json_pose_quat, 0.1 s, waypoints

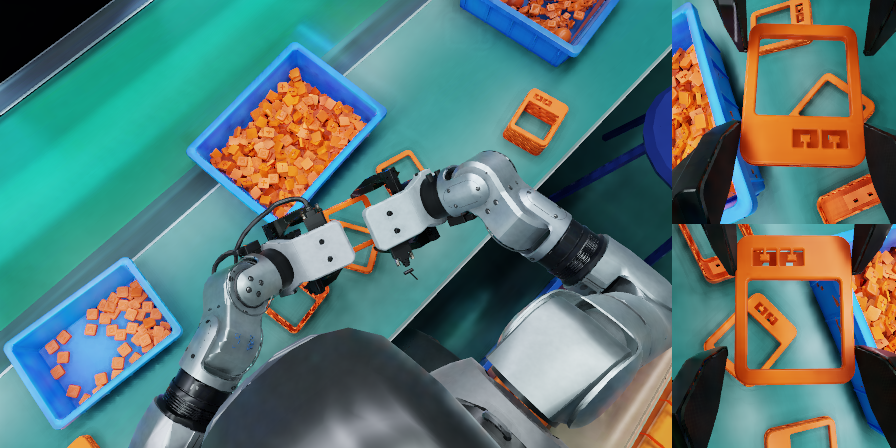R 213 -180 120, 43 48 -77, 90 -28 33, 67. L 232 -124 118, 2 -74 -67, -90 27 -33, 63. Camera 92 -10 776, 21 -20 -96, -68 -74 0
{"right": {"position": [0.213, -0.180, 0.120], "rotation": [0.051, -0.726, -0.596, -0.339], "gripper": 0.067}, "left": {"position": [0.232, -0.124, 0.118], "rotation": [0.210, 0.492, -0.769, 0.348], "gripper": 0.063}}

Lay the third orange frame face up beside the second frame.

{"right": {"rotation": [0.052, -0.728, -0.593, -0.340], "gripper": 0.081}, "left": {"position": [0.231, -0.123, 0.118], "rotation": [0.213, 0.490, -0.771, 0.348], "gripper": 0.053}}
